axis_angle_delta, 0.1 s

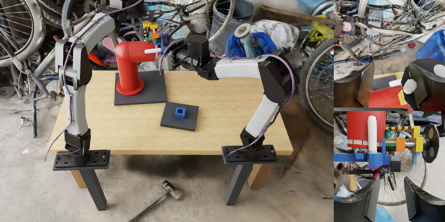R 367 -33 724, 73 66 -18, 16 10 98, 43. L 527 107 799, 94 -24 -26, -19 -96 19, 61. Camera -578 26 1402, 66 -3 -75, -4 -100 0

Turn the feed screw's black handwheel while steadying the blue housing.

right position: 0.1 0.1 0.6; rotation: 0.72 -0.69 0.05 0.8; gripper: 4.2
left position: 0.0 1.5 -0.2; rotation: 0.70 0.18 0.69 2.9; gripper: 6.0
